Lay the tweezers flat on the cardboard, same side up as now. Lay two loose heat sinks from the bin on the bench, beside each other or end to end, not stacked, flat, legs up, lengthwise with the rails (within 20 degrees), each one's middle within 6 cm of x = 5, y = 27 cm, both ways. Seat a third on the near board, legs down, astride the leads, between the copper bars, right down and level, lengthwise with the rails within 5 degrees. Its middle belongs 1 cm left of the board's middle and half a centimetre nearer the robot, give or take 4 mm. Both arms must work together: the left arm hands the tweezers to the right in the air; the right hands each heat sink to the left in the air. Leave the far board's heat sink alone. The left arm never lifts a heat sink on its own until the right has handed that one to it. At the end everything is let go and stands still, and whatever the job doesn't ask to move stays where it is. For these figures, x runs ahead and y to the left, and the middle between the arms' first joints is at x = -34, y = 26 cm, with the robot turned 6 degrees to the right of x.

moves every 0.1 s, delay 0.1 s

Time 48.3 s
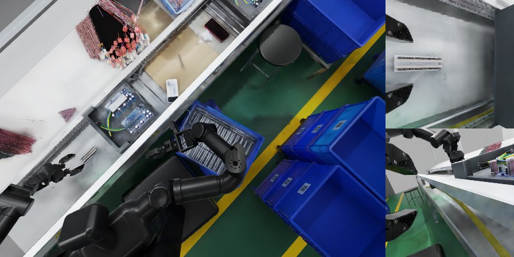C585 R437767238413531462538592487036e539700227 L335785235545577545571500430041e305684137

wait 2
R503509506502502498500e501502497
R513532523507507492500e502507490
R528561547514514485500e504514481
R548584566518520478500e504522473
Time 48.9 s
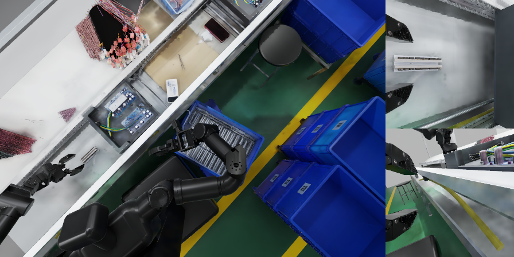C585 R441777245414541471545589492036e540702224 L335785235545577545571500430041e305684137

R569599574518525472500e502532468
R588608570516529468500e497541464
R599613554513530467500e491549464
R599612530508529467500e484555467
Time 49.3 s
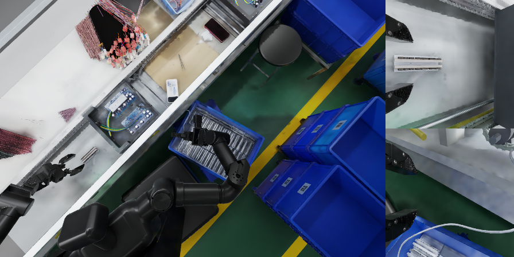C585 R474820273439578515577563490036e539716211 L335785235545577545571500430041e305684137

R587607505504527468500e476558471
R565598485500522471500e469558476
R539586471498517475500e464555483
R515569470498513479500e463548488
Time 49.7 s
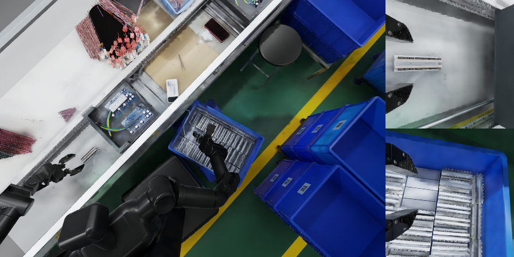C585 R510863274491594533590522462036e530738199 L335785235545577545571500430041e305684137

R498552472498509484500e466539493
R490536481498505489500e472528497
R491520490499503493500e482517500
R494507497e493507501
